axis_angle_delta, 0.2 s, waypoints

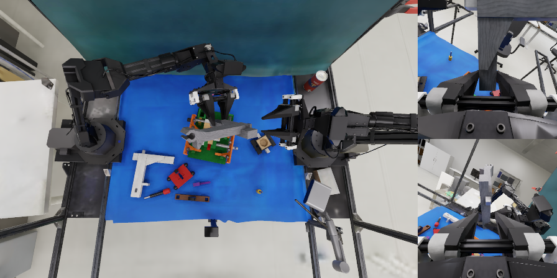R -7 -148 340, -17 97 18, 88 7 47, 30. L 19 -25 284, -95 -20 -25, -29 88 39, 30. Camera -147 15 801, 21 -2 -98, 2 -100 2

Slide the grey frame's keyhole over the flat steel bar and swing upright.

right position: 0.0 0.0 0.0; gripper: 3.0
left position: 0.0 -0.1 -0.6; rotation: 0.86 0.50 -0.11 0.9; gripper: 0.0
